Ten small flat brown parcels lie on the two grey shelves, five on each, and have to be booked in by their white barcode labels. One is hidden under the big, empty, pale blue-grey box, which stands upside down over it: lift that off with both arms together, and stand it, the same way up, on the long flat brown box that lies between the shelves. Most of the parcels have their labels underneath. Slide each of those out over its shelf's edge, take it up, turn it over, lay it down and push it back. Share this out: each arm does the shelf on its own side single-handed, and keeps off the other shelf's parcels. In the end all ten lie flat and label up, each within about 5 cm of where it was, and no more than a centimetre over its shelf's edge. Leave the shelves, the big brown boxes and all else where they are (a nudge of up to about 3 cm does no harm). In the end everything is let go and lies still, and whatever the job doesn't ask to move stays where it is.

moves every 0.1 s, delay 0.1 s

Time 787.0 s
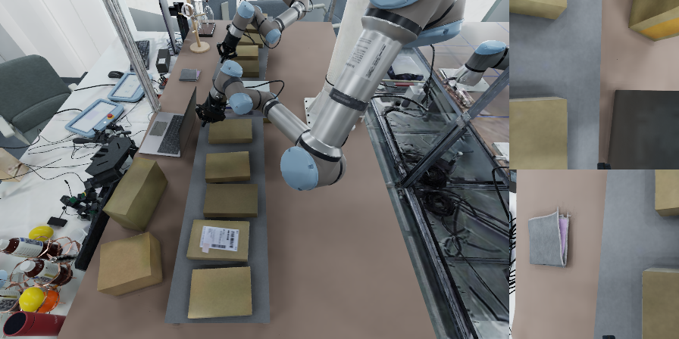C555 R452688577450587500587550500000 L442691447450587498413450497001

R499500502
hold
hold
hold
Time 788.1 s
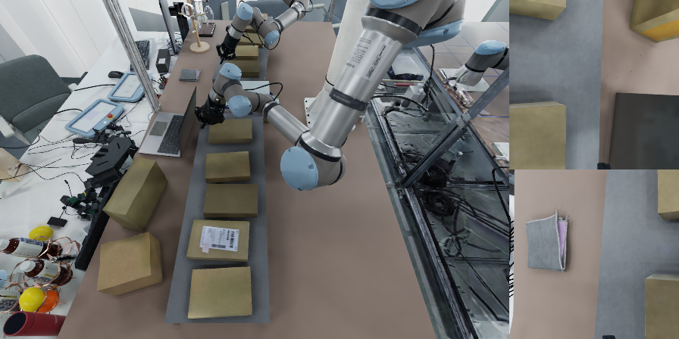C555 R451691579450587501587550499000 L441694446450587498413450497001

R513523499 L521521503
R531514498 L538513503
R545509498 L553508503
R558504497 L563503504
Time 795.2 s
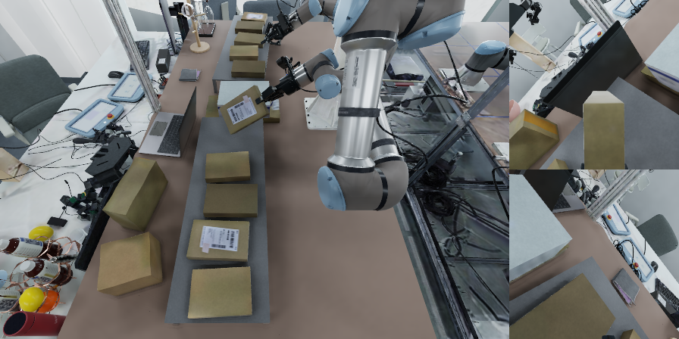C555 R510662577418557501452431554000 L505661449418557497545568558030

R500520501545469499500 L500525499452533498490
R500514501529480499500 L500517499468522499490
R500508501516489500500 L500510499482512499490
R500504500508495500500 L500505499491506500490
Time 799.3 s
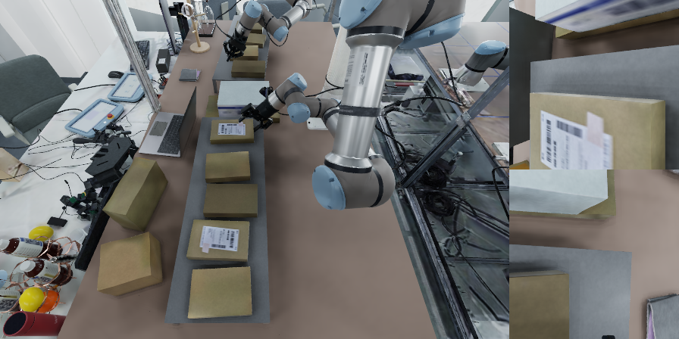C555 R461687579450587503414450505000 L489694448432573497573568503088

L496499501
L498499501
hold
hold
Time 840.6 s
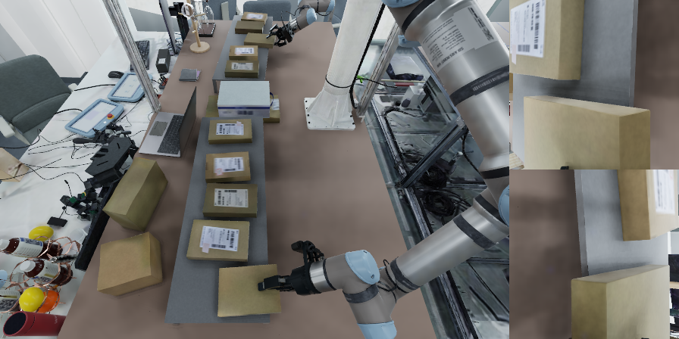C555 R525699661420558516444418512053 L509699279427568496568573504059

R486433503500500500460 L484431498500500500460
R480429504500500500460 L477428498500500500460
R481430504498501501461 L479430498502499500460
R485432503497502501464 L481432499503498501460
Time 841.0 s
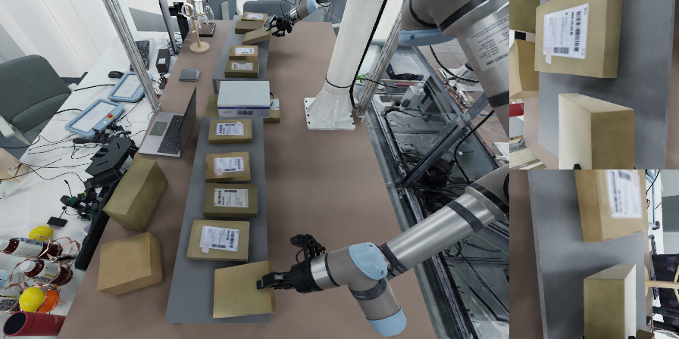C555 R522684661420558516444418512035 L506683278427568495568573504040

R490435502483512504467 L488436500516486501463
R494438502469522506470 L493439500528474502467
R497445501453534510470 L497447500543461503468
R499452501441542512470 L499455500554451504468
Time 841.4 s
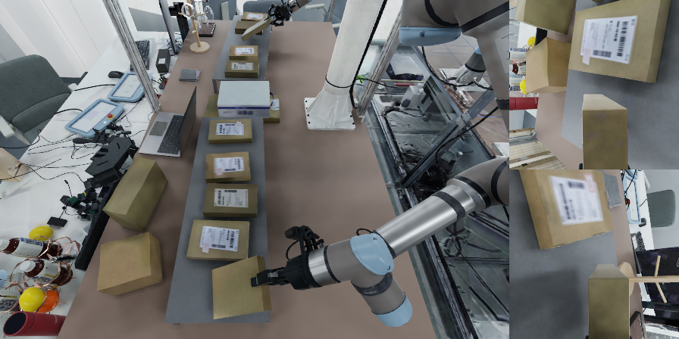C555 R519668662420557516447419526030 L502668278427568496567572518033

R500466500433548514490 L500468501560444504468
R500478500429551514490 L501479501564440504490
R500487500427552515490 L501488501566439504490
R500493500425553515490 L501493500567438504490
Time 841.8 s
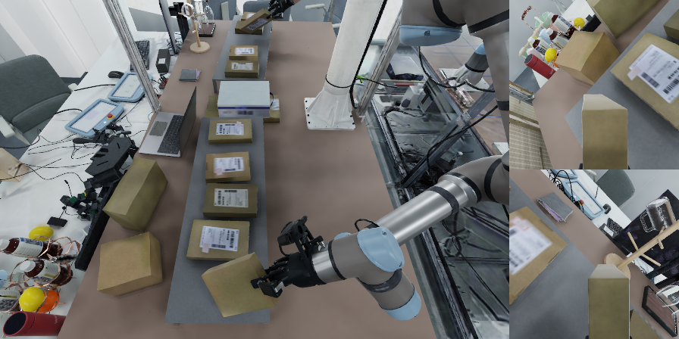C555 R519659662420557516474442578029 L502660278427568496544551574032

R500496500424554515490 L501496500568437504490
R500497500423556516490 L501497500569436504490
R500498500421557516490 L500498500570435504490
R500498500420558516490 L500498500572433504490
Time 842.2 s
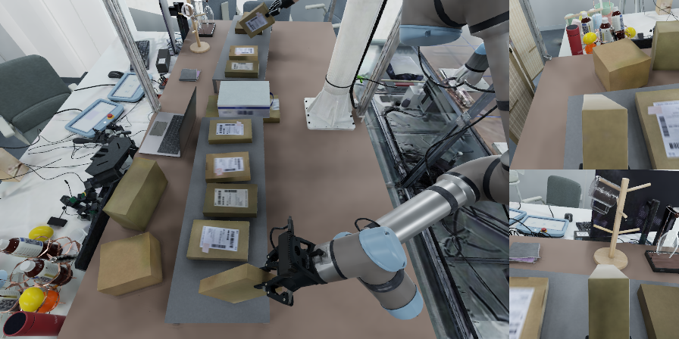C555 R519658662420557516516494599029 L502659278427568496499505600032

R500501500418559517490 L500501500573432504490
R500505500416560517490 L501504500574431504490
R500515500417560517490 L501514500574431504490
R500526500417560517490 L501522500574431504490
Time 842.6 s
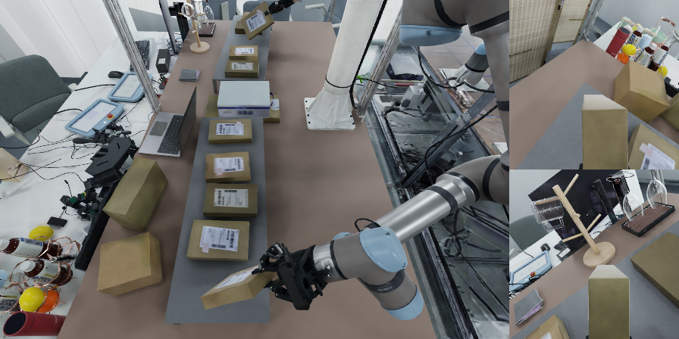C555 R519658662420557516549548572029 L502659278427568496455456578032

R500529500427552515490 L501525500565439504490
R500530500437545513490 L501526500556447503490
R500524500453533510490 L501521500543460503490
R500517500469522506490 L501516499530472502490
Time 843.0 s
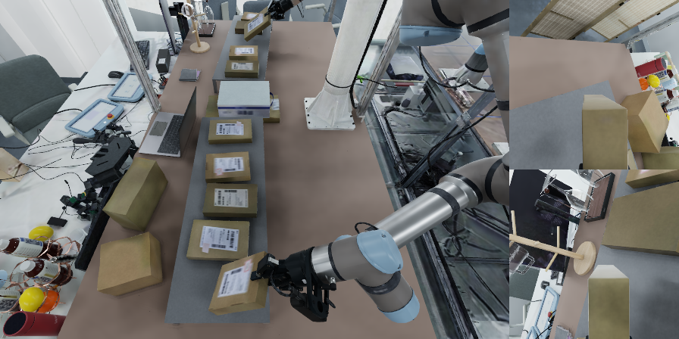C555 R519664662420557517560579514029 L502663278427568496433430524032

R500510500483512503490 L501509499517484501490
R500505500492506502490 L501505499509492501490
R500503500496503501490 L501502500504496500490
hold
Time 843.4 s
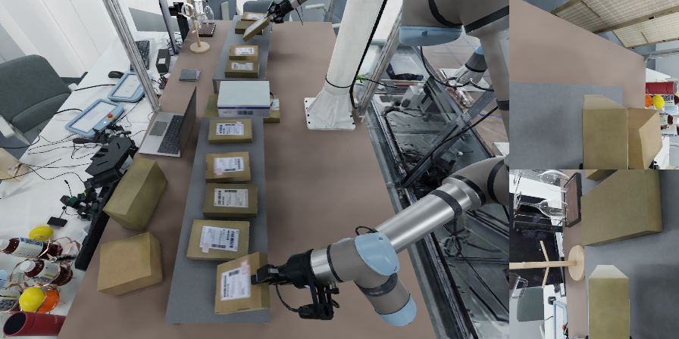C555 R519667662420558516557582490029 L502666278427568496432427498032

hold
hold
hold
hold
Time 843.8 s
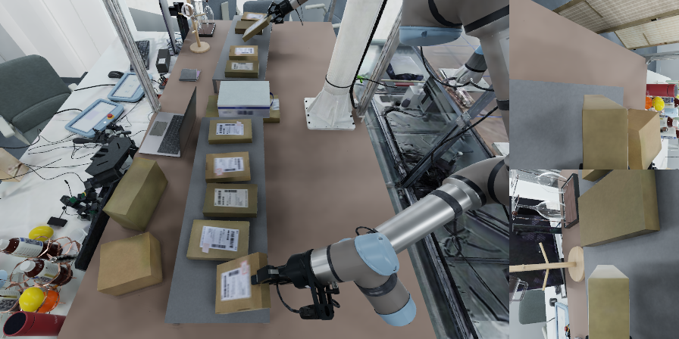C555 R519667662420557516556582488029 L502666278427568496432427495032

hold
R500506500 L500507499
R501512500501500499490 L499513499
R501521500501501499490 L500523499499499500514
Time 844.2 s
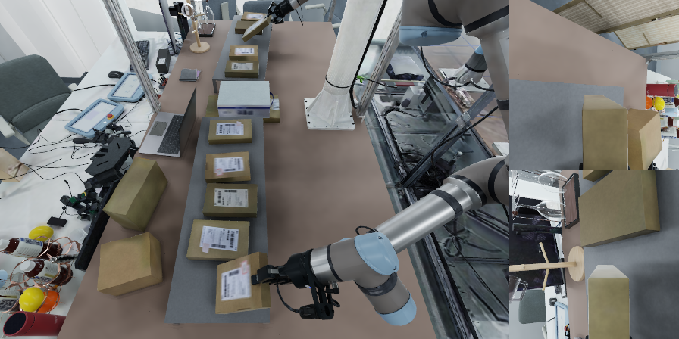C555 R519667662420557516556582488029 L502666278427568496432427496032

R502528500501502499490 L501531498498499500508
R506535499501502500514 L508538499499499500512
R511540498501502500510 L515543500499499500512
R515546497501501500516 L521549500500499500520
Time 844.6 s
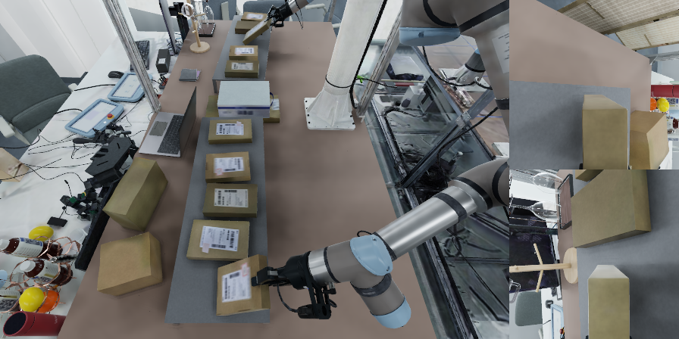C555 R520673662420558518556582488029 L503673278427568495432427497038

R518550496500500500516 L525554501500499500509
R517554496500500500520 L521557500500500500521
R515555497500500500512 L517558500500500501519
R511555498500500500515 L512557500501500501534
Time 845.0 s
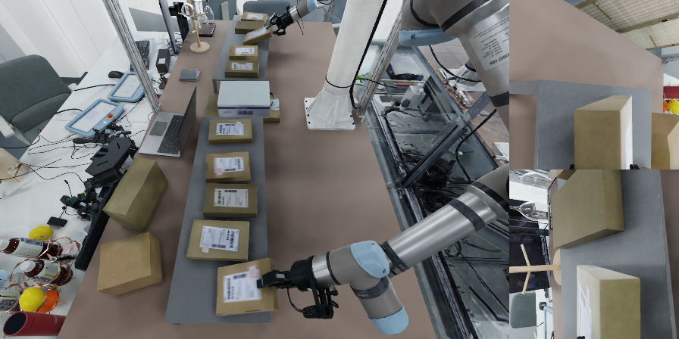C555 R524685661420557519556582489045 L508686278427568494432427497050

R508554498500500500514 L507556499501500501530
R501546500500500500536 L504546500501500500530
R496538500499500500535 L500536500501500499525
R501523499498500497529 L509519503502501494516
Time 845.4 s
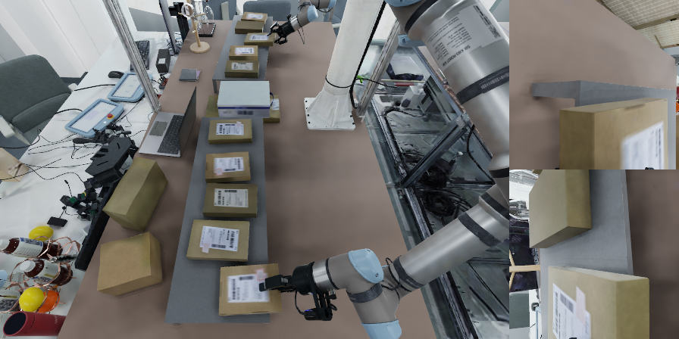C555 R526698661420557519556582489059 L510699278427568494432427497078

R507511499497500493528 L519506504503501489506
R515495497496499488515 L522489504503501487500
R521484496495499484500 L521475504503501488500
R516474497496499484500 L511471501502501491500
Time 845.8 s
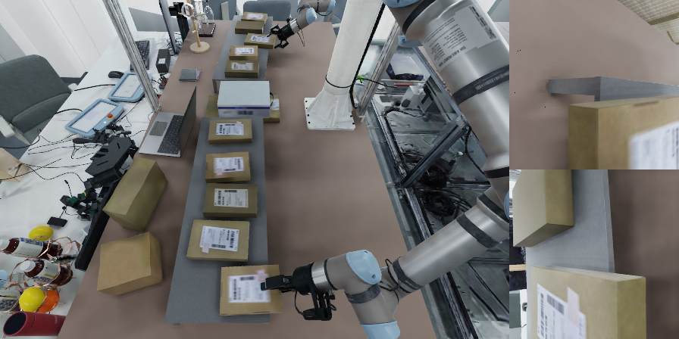C555 R527702660423562517560579488087 L513702279432573495427432496088

R509470498496499484500 L500472501501501494500
R496475501497500489500 L487480500501501497500
R486481503498500492500 L477487499
R474488505498500496500 L461492499
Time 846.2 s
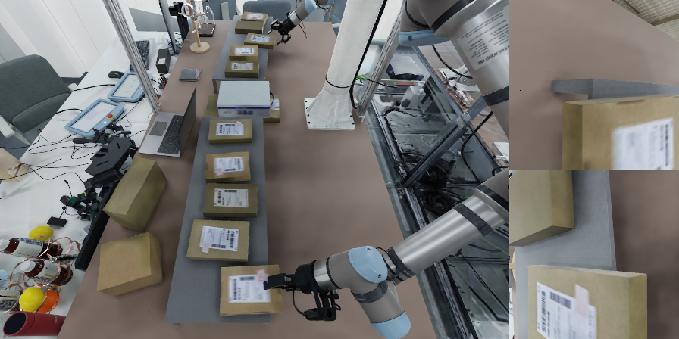C555 R529696660431571515570570486087 L514695279437577496423437496088

R464493507 L449496498
R453497509 L440498497
R445498510 L434499496
R448499510 L439499496
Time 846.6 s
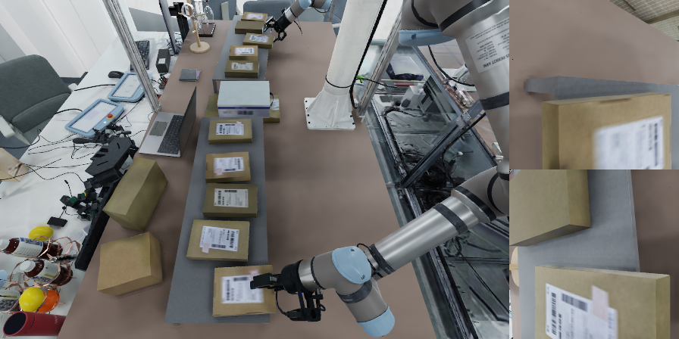C555 R522694662433573514572568485087 L503694279437578497422437497088

R453498508 L447499496
R467498506 L462499497
R479499504 L476499498
R488499502 L487500499
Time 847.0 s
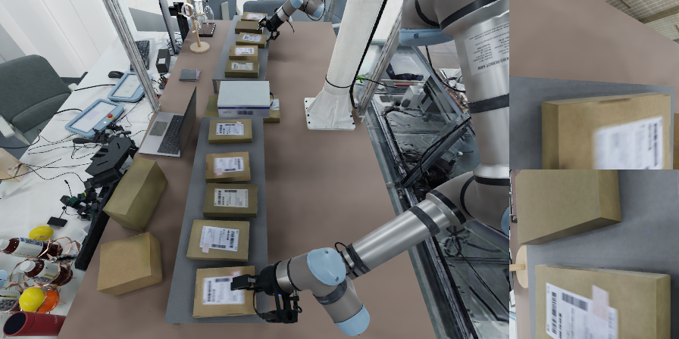C555 R511694664433573514572568485087 L490694278437578497422437497088

R494499501 L493500499
R497499500 L497500499
hold
hold
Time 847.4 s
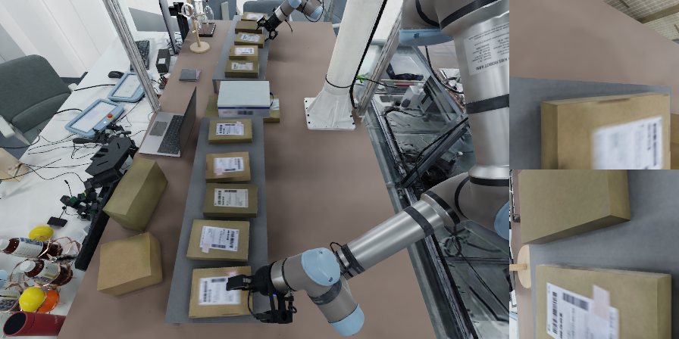C555 R509693664433573514572568485087 L488694278437578497422437496088

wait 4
R502492500 L502492501
R504484500 L504485501
R507469500 L511463501
R509456502 L517444501
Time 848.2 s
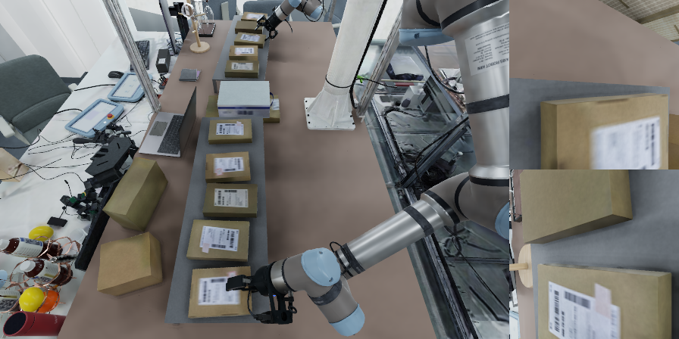C555 R509692664433573513572568485087 L488692277437578497423437496088

R500458511501499498460 L529431500
R491465520500499497460 L539425500
R472480537500498495460 L539435500
R456492552499497494490 L536447500
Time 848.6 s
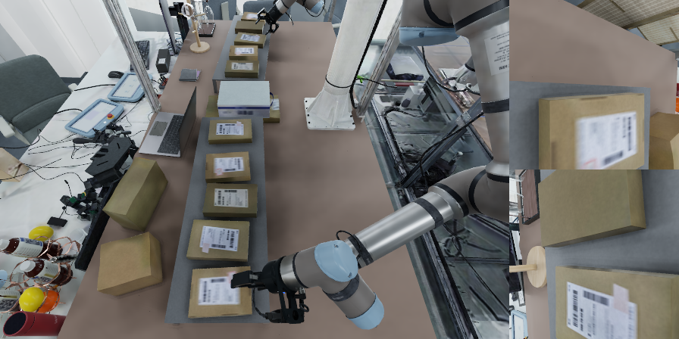C555 R509683666434574513572567485081 L494678277437578497422437496088

R443502564499497493460 L525465501
R434507572499496492460 L516479501
R429509577499496491460 L509489501
R426510580498496491460 L504494500
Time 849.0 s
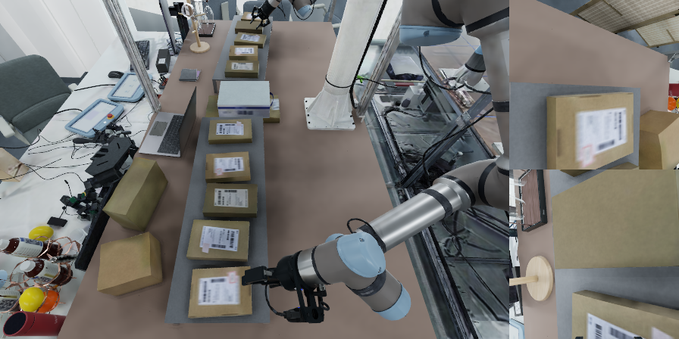C555 R497683680438578512577563486042 L501668277437578497423437496088

R425510581498496491464 L502497500
R425510582498496491478
R427510580498496491491
R430509578498496491493
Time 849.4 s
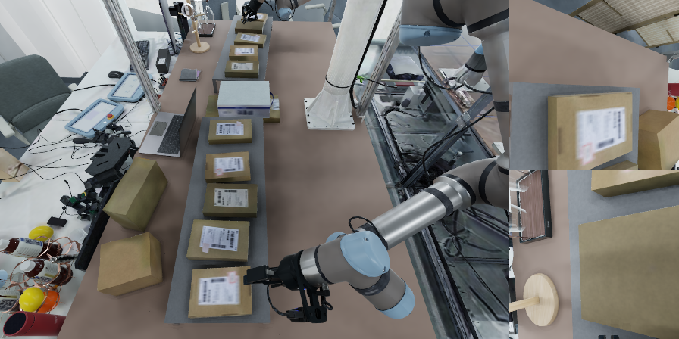C555 R479686699444582509582557488004 L502667277437578497423437496088

R442507564499497493500
R454505552499497494500
R470503534499498496500
R482502521
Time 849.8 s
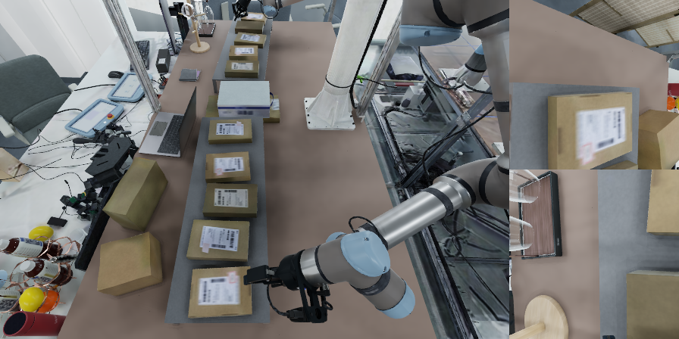C555 R465688715449586506585551490000 L502667277437578497422437496088

R491501511
R496501506
R498501503
R499500502
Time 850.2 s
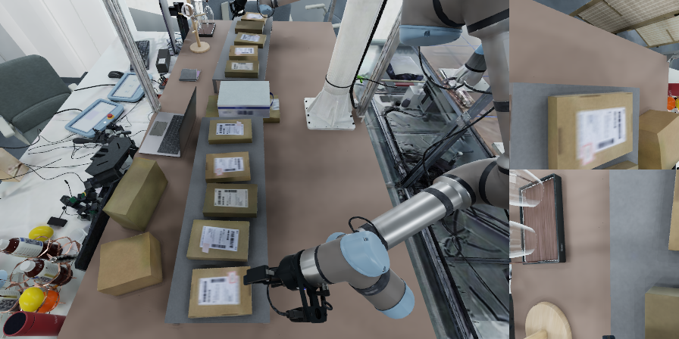C555 R461688719450587505586550491000 L502667277437578497422437496088

hold
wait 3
R498507500
R496514501
R495524501
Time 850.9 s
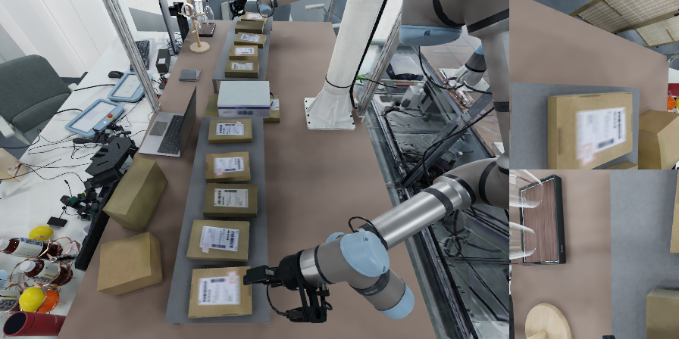C555 R461688719451587505586550491000 L502667277437578497423437496088

R495533500
R502529498
R509523496
R523515492
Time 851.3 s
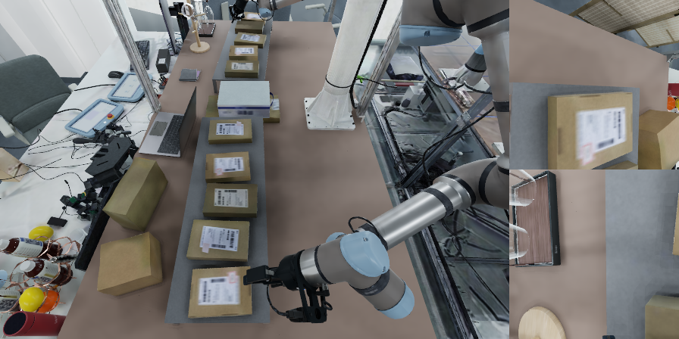C555 R460694720451587505586550491000 L502667277437578497422437496088

R536509489
R548505486
R556502483
R561501482
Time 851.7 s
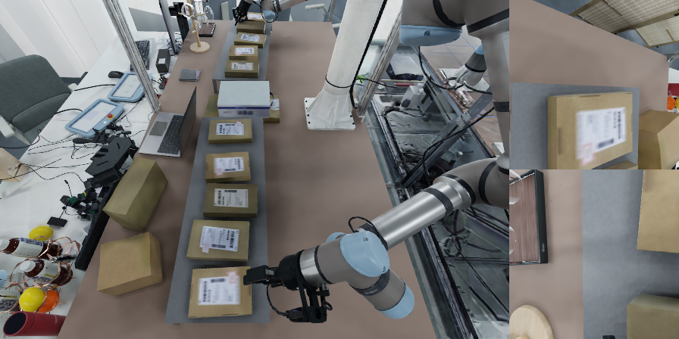C555 R467697718451587505586550490000 L502667277437578497422437496088

R563500480
R556500482
R548499485
R531492490
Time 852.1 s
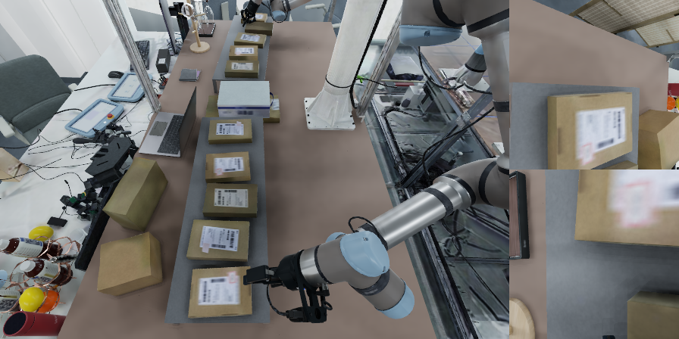C555 R482698714451587505586550491000 L501667277437578497423437496088

R517484494
R506469497
R500457499
R509457498500500500540
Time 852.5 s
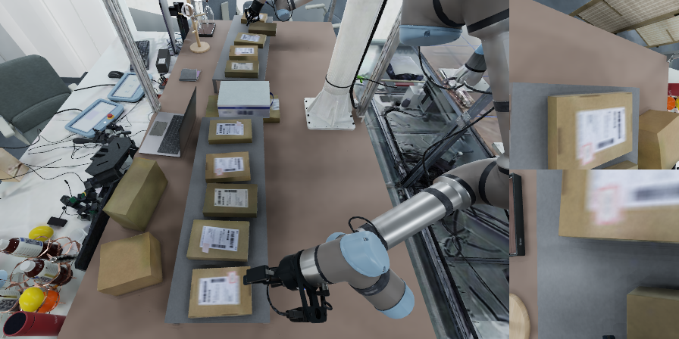C555 R487694712451587505586550491000 L502667277437578497422437496088

R521462496500500500540
R545474491500500500540
R566485487500500499540
R584492483500500499540
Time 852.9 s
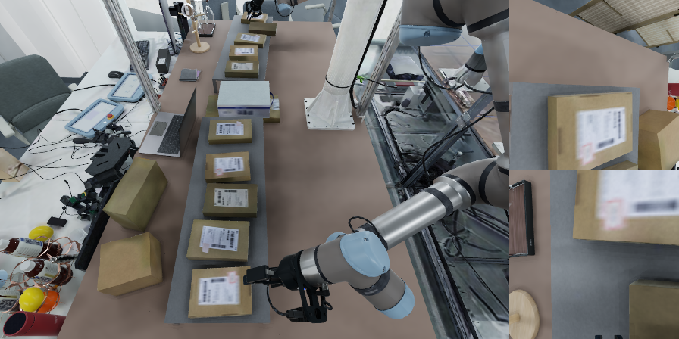C555 R492685711451587505586550491020 L502667277437578497422437496088

R595497480500500499540
R599498479500499499540
R601498479500499499540
R587504482500499500536
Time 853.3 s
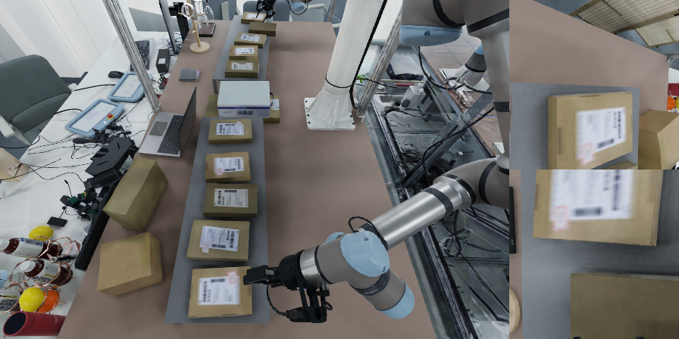C555 R513685707452587505587549491058 L502667277437578497422437496088

R573509485500500500523
R549525489500500502509
R530540493500500503508
R515544496500500503500
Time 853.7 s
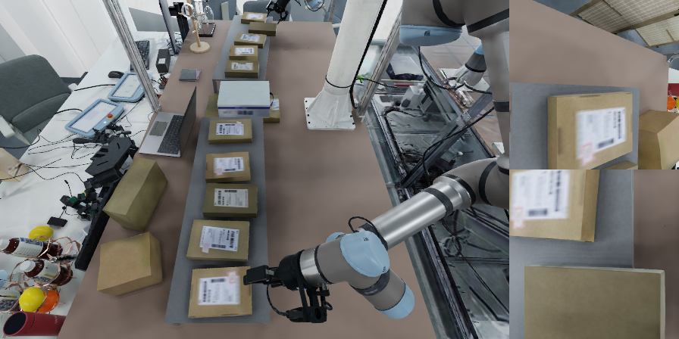C555 R532688703452587506587549491087 L502667277437578497422437496088

R507543498500500503500
R503531499
R501520499
R500511498
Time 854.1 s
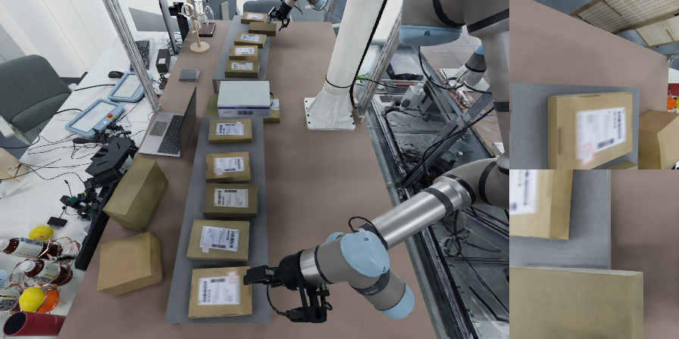C555 R534697703450586506586551491087 L502667277437578497423437496088

R500505499
R500502499
hold
hold
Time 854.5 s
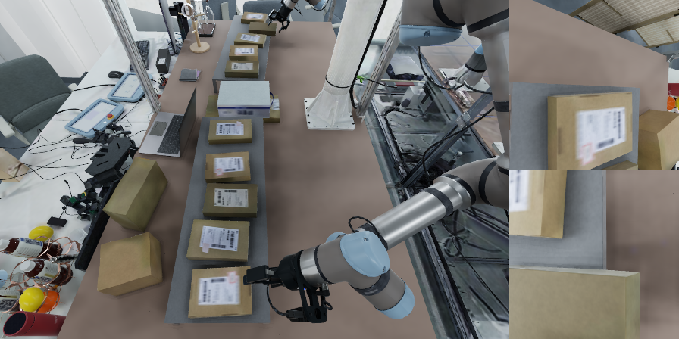C555 R534700703449586506585551491087 L502667277437578497423437496088

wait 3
R498502501500500504500
R496505503500500508500
R489509505501500514500
R482512507502500519500
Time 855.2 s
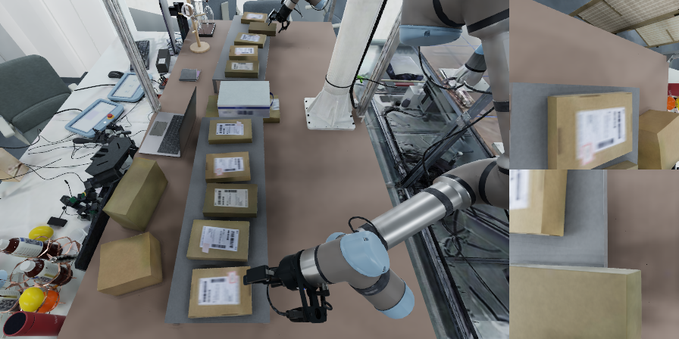C555 R534700702447584506584554491087 L502667277437578497423437496088

R479511506502500519500
R477508505502500517500
R483505503501500512500
R489503501500500508500
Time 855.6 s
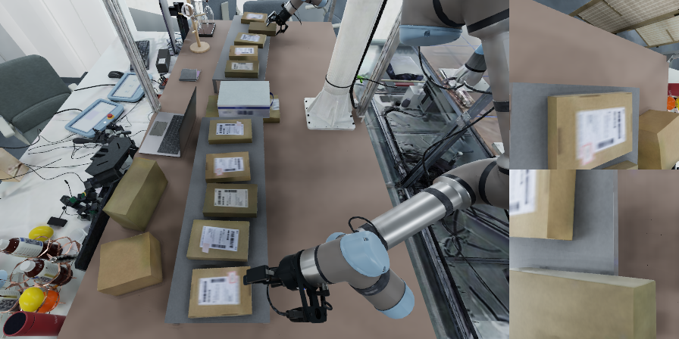C555 R529703704435576508575565492087 L502667277437578497423437496088

R494502500500500504500
R497501500
R500492500500500501460
R501483500500500501460
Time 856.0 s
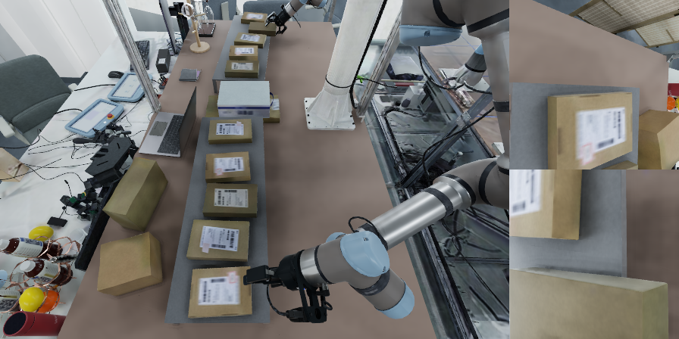C555 R527703704431572508572569492087 L502667277437578497423437496088

R501466500500500500460
R501452501
R497440501500500500460
R493433502500500500460
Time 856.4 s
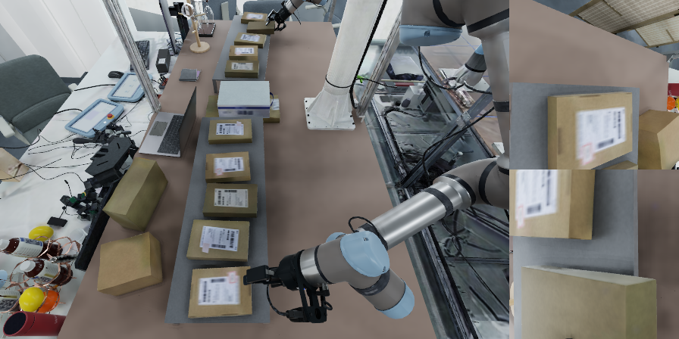C555 R527697704431572508572569492062 L502667277437578497423437496088

R483430503500500500460
R475428503500499500460
R472428503500499500460
R472428502500498501460
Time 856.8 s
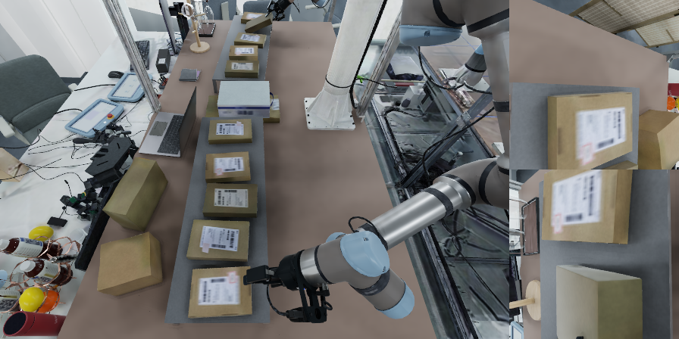C555 R524681705432572508572569492044 L502667277437578497423437496088

R479432501509489500460
R487438501518480499461
R493446500533465497463
R497452499546452495464
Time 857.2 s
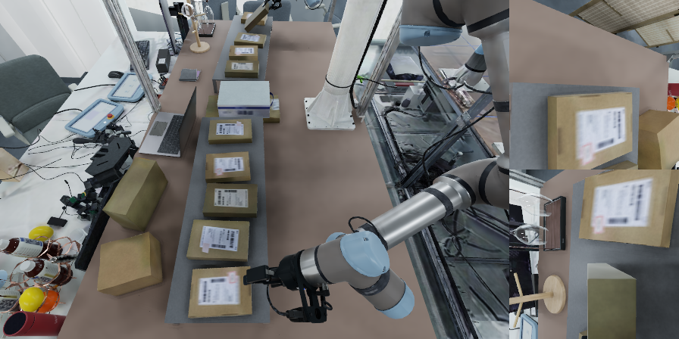C555 R518665706431572508572569501036 L502667277437578497423437496088

R499465499555443494464
R500476498561437493490
R501485498565432493490
R501492498568429493490
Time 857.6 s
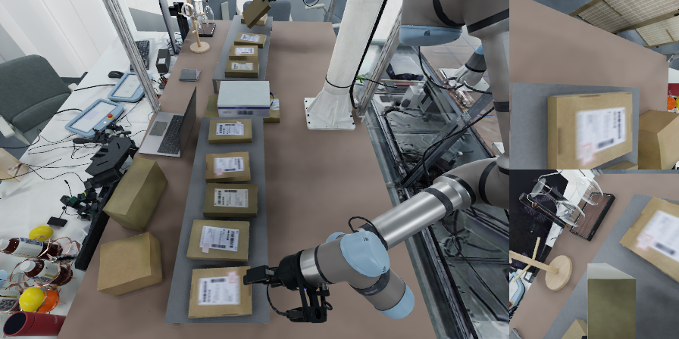C555 R518656705431572508563555554036 L502667277437578497423437496088

R501496497570426492490
R501498497573424492490
R501499497575422492490
R501499497577420492490
